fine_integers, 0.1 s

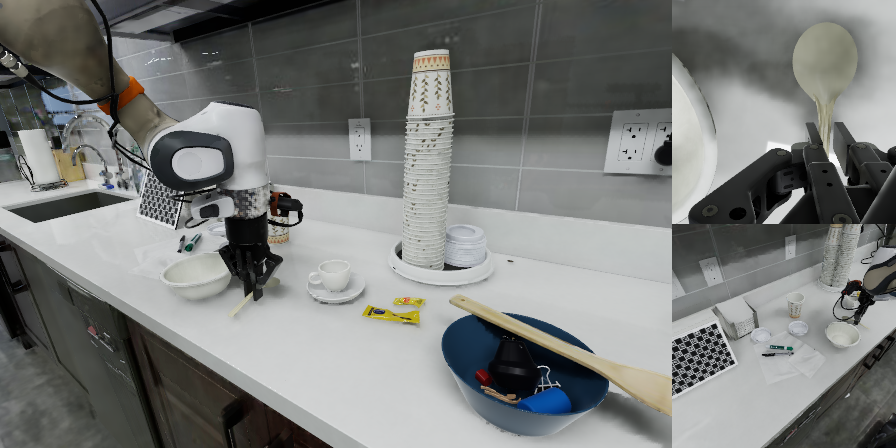R 516 -66 28, 0 9 -100, 20 -98 -8, 15. Camera 146 -567 361, 75 58 -33, 59 -80 -6
51561,-6595,2841,-30396,-3112,-148,1523

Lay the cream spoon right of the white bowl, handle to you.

49905,-6082,2829,-30295,-1445,-226,17
